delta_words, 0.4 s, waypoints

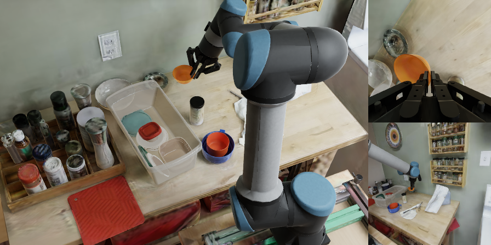R 39 1064 1073, -39 92 -6, 88 35 -33, 4. Camera 1201, 0 78 63, 100 0 0

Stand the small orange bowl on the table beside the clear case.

R right 1 down 37 away 1 ccw 1 tipright 1 close 4
